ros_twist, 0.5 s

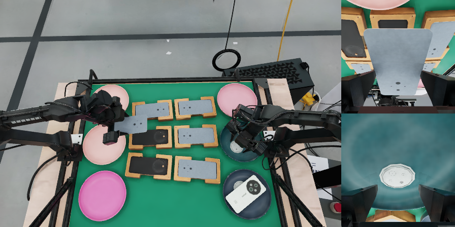R 11 -296 31, -28 30 -91, -73 -68 0, 66. L 65 188 166, 4 -62 -79, 100 2 4, 73. Camera -274 -6 989, 42 1 -91, -1 -100 -2

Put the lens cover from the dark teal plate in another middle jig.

right_twist: {linear: {x: 0.000, y: -0.001, z: -0.001}, angular: {x: 0.00, y: 0.00, z: 0.00}}
right_gripper: {position: 0.065}
left_twist: {linear: {x: -0.014, y: 0.109, z: -0.093}, angular: {x: 0.34, y: 0.09, z: -0.02}}
left_gripper: {position: 0.033}
